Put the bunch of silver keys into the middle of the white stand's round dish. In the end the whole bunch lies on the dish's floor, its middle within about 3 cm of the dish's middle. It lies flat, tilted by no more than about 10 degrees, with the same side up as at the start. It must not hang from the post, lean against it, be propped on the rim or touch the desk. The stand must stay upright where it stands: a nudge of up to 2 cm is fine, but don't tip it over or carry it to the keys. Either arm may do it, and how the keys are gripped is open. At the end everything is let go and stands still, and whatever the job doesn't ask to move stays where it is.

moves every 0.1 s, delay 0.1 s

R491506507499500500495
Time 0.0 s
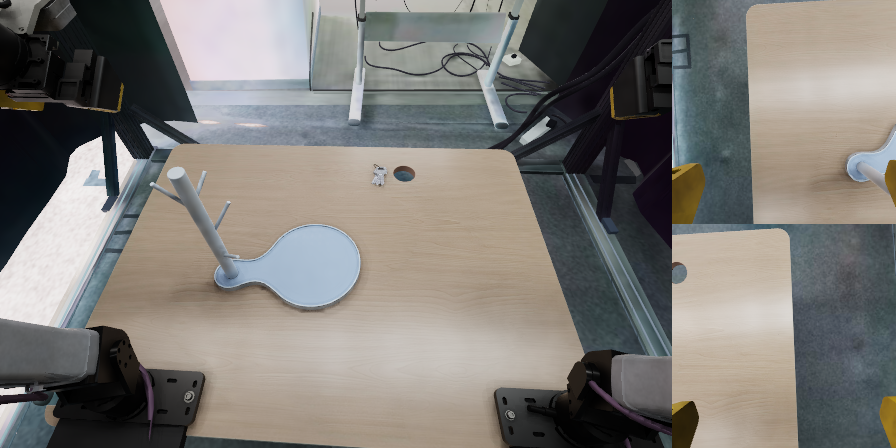C553 R595566337502588547600501494095 L419567347503588546600500494094

R482513513498499500495
R465524527496499500493
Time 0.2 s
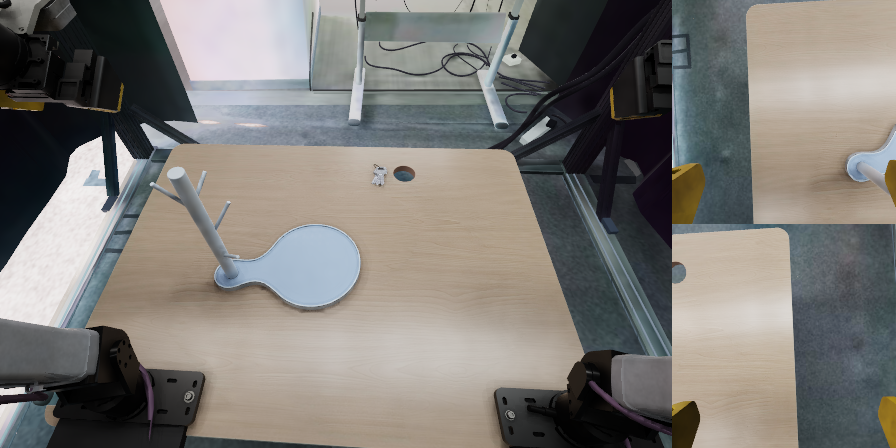C553 R594566337502589546600501494092 L419567347503588546600500494094

R455532538495499500495
R450536546496501500492
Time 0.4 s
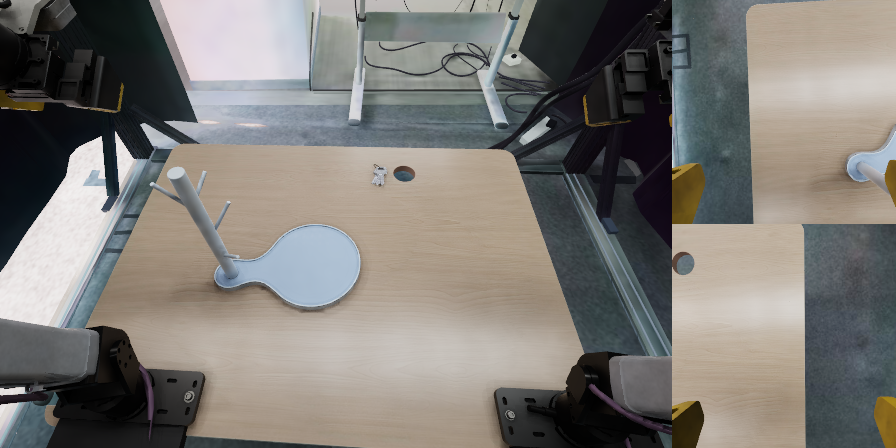C553 R588570340500590543600501499088 L419567347503588546600500494094

R451537549497503500494
R452535549498505500493
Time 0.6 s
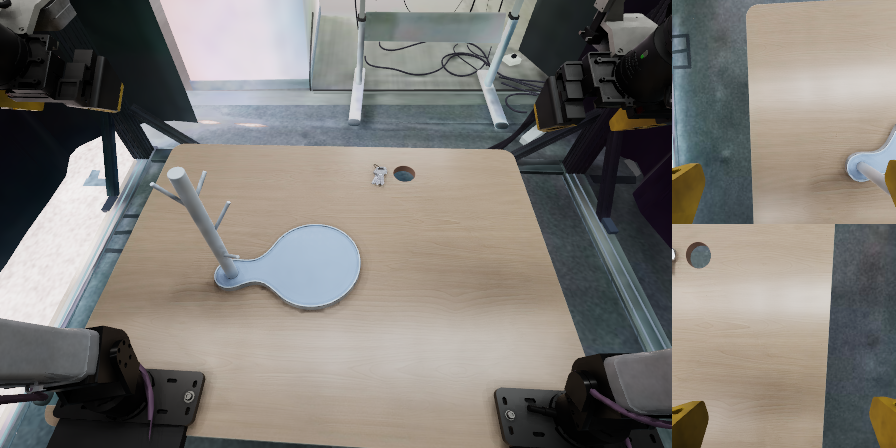C553 R578577347498593538600501503083 L419567347503588546600500494094

R451533550498505500495
R449532550499504500492
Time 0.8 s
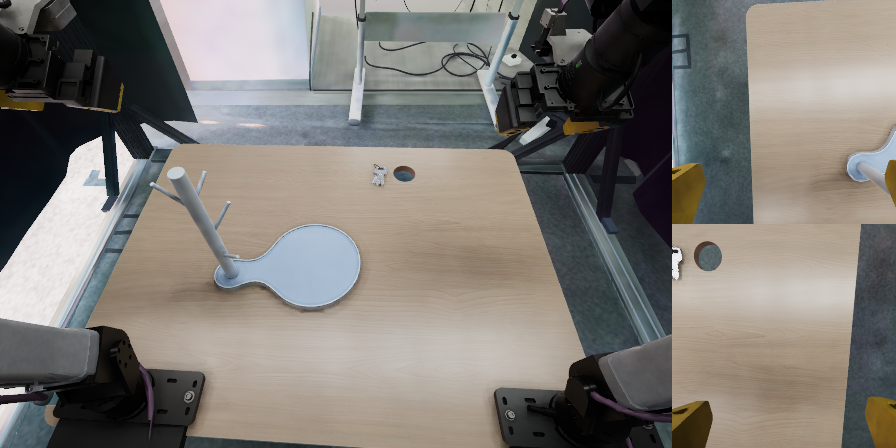C553 R570584353498594533600501503079 L419567347503588546600500494094

R447528552500503500494
R446527551501502500492
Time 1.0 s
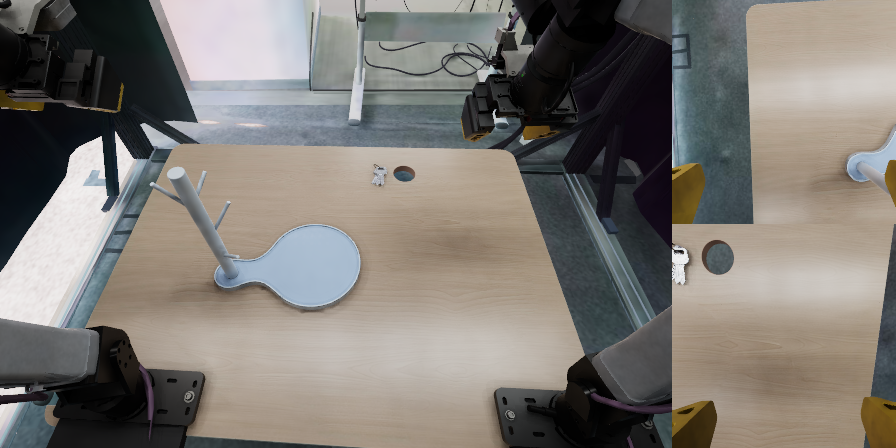C553 R561592360499596529600500503074 L419567347503588546600500494094

R446528550500502501495
R447532547499502500493
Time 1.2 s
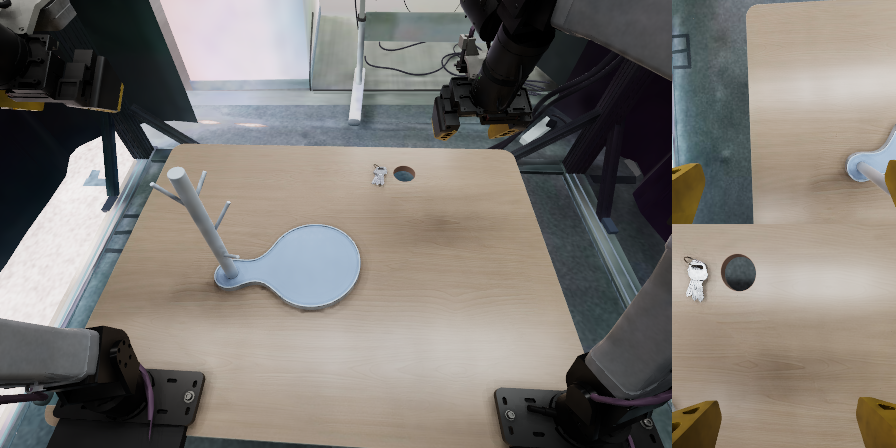C553 R552597367499596527600500504069 L419567347503588546600500494094

R448536545498501500495
R451540540497501500492
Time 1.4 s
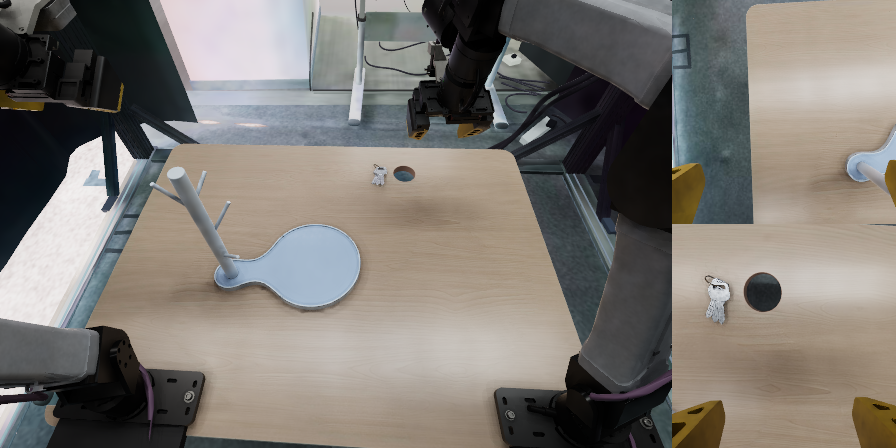C553 R543603375499597526600500505065 L419567347503588546600500494094

R454544535495500499494
R464546526494500499500
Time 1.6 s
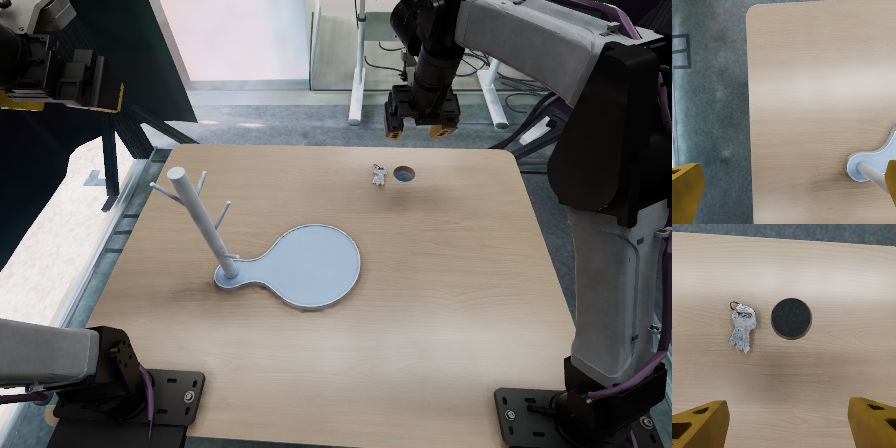C553 R535610383498597525600500506060 L419567347503588546600500494094

R471547518494500499500
R483540506494501499500
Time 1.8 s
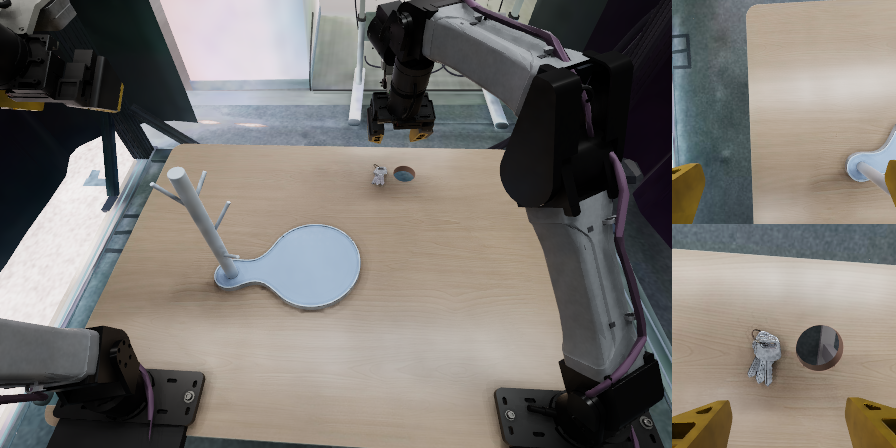C553 R529618388498597523600500506059 L419567347503588546600500494094

R489532501496501499500
R493517499
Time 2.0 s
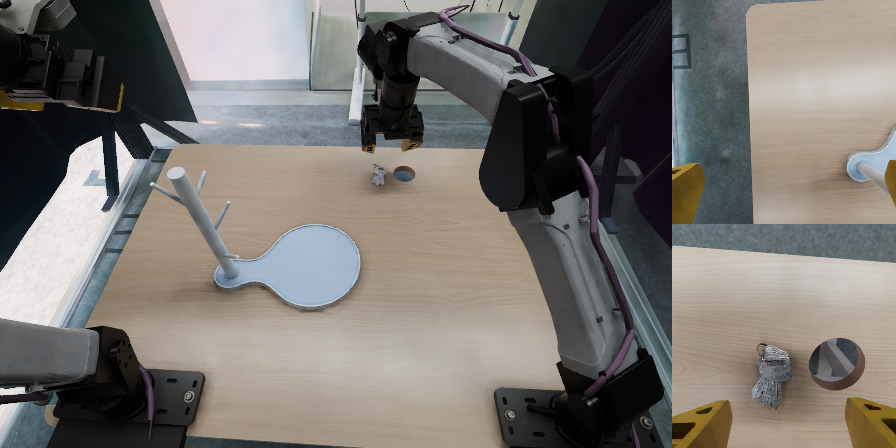C553 R527625389500598520600499506059 L419567347503588546600500494094

R494508500
R495507499
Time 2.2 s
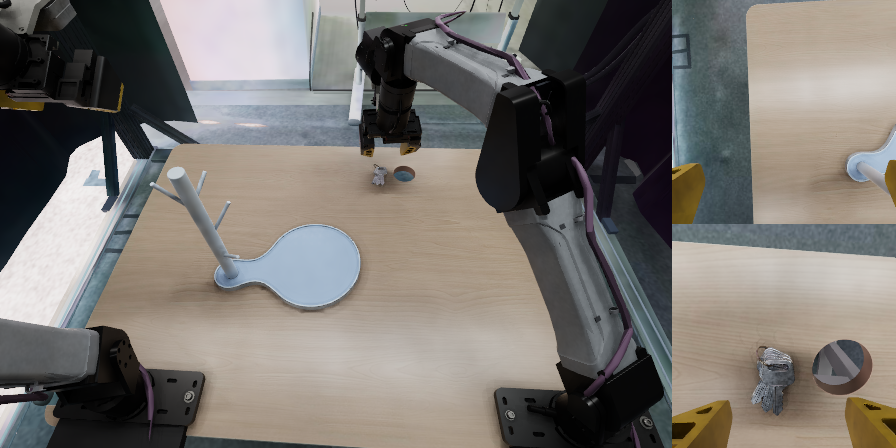C553 R526626389500598519600499506059 L419567347503588546600500494094

R496507499
R496507498
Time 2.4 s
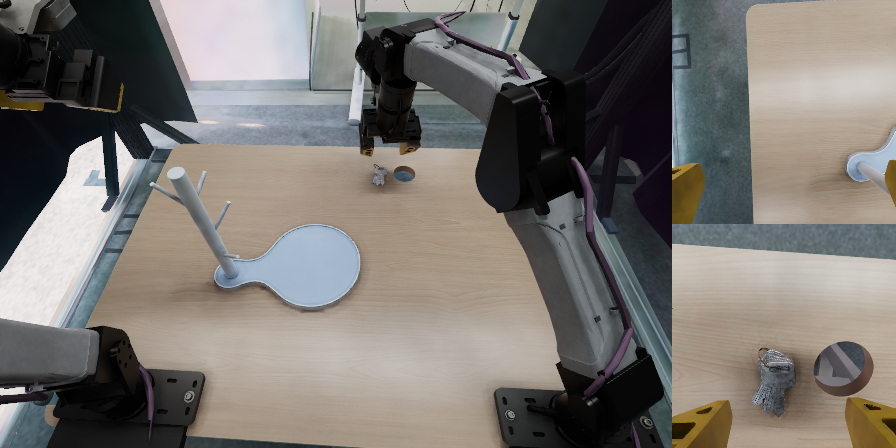C553 R526626390500598520600499506059 L419567347503588546600500494094

R496507498
R496507498
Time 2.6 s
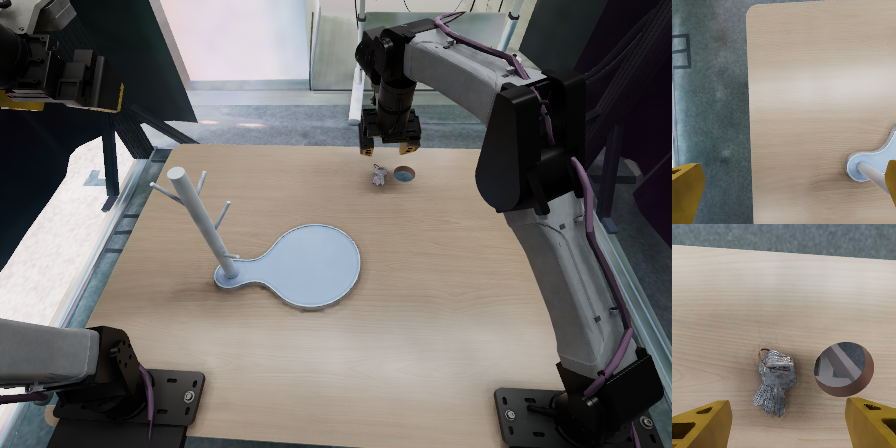C553 R526626390500598520600499505059 L419567347503588546600500494094

R497507498
R499505499
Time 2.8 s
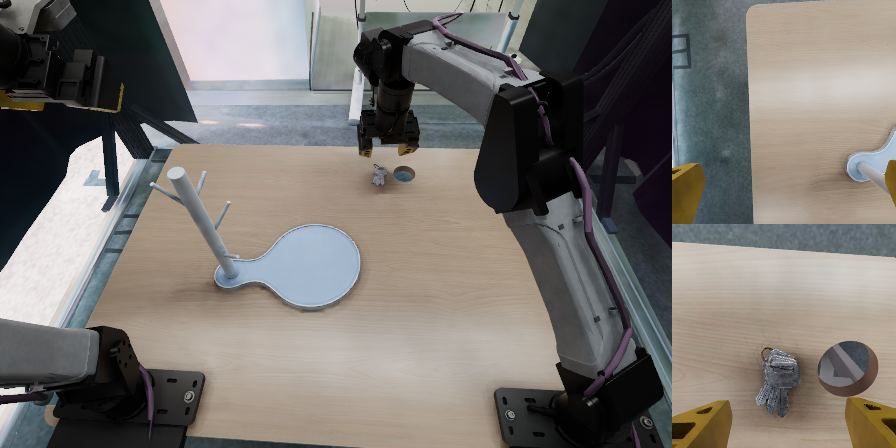C553 R525627389500598519600499505059 L419567347503588546600500494094

R500502500
hold
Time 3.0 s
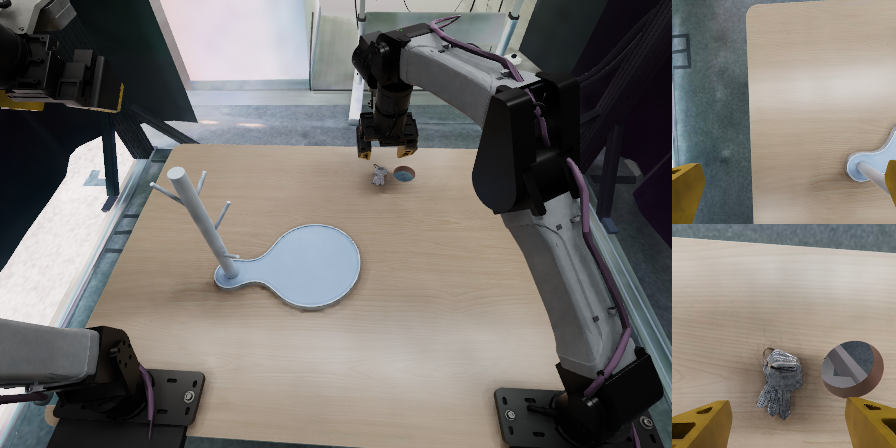C553 R525628389500598519600499505059 L419567347503588546600500494094

hold
R498506498500506501500
R496511496500511501500
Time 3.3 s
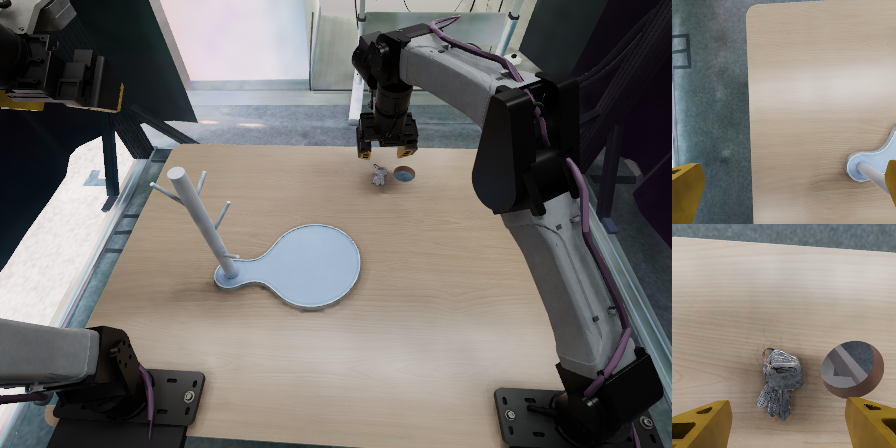C553 R525628389500598519600499505059 L419567347503588546600500494094

R496518495500515500500
R496517497501517500500
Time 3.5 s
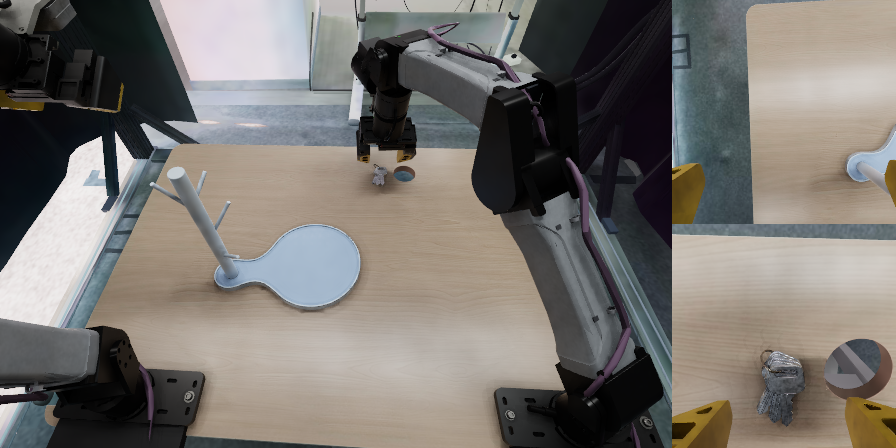C553 R525631388501598517600499500059 L419567347503588546600500494094

R497516501502514500500
R501518503502511499500
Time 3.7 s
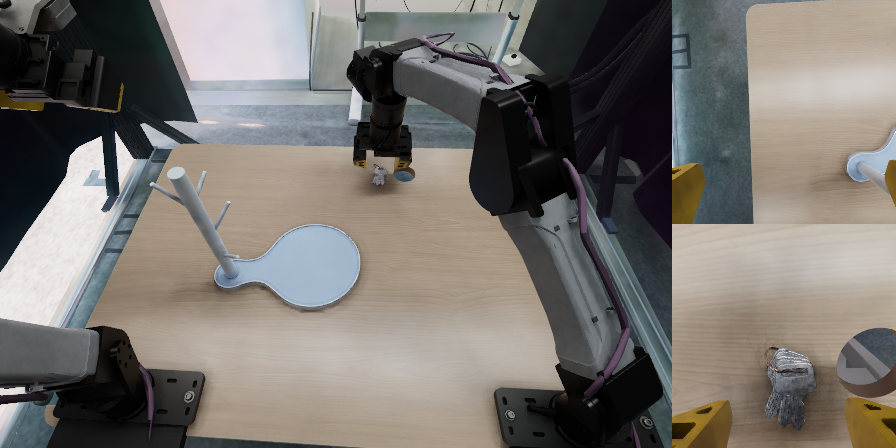C553 R523634387501599517600500493059 L419567347503588546600500494094

R503517503502507498500
R504515502501505498500
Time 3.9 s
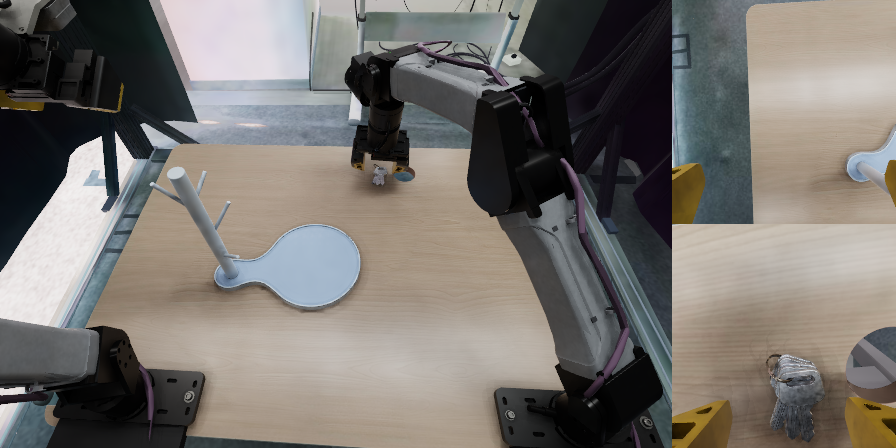C553 R523636387501599517599501487059 L419567347503588546600500494094

R503512503502503498500
R503511503502502498500
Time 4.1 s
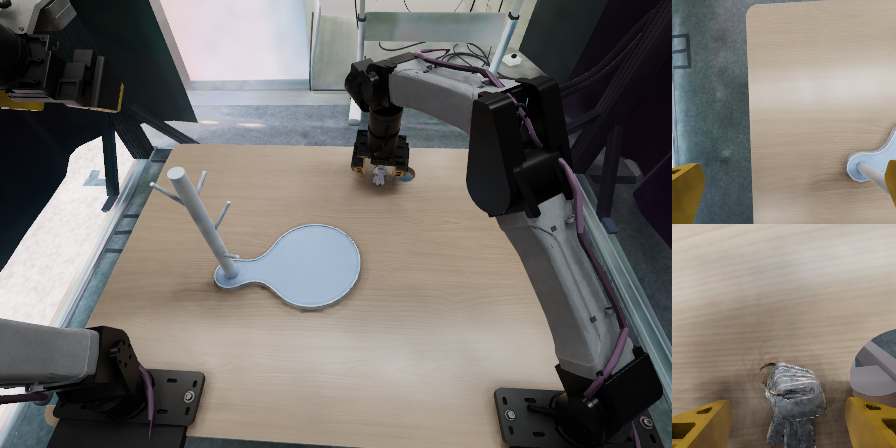C553 R523639387502599517599501485059 L419567347503588546600500494094

R503511502
R503513502
